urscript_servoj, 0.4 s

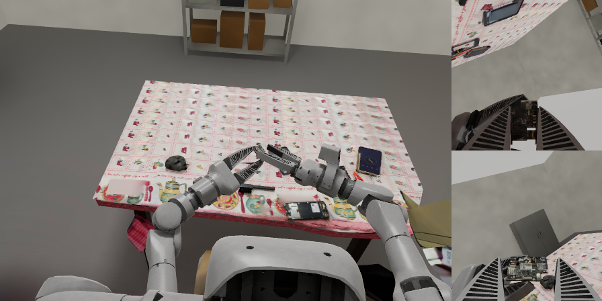R joints -27 -26 -15 -64 43 -15 61, 647 -40 254, 45 89 2, 81 -40 -43, 81. L joints 44 -15 -16 -76 -147 38 48, 643 -12 238, 72 -69 7, 58 65 49, 36. Camera -114 45 988, 71 4 -70, 9 -100 4
servoj([-0.4715, -0.4475, -0.2638, -1.1194, 0.7428, -0.2667, 1.0644]) # right
rq_move(82) # right
servoj([0.7689, -0.2613, -0.2861, -1.3263, -2.5714, 0.6647, 0.8388]) # left
rq_move(177) # left

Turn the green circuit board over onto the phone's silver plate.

servoj([-0.4671, -0.4363, -0.2721, -1.1125, 0.7415, -0.2733, 1.0555]) # right
rq_move(191) # left
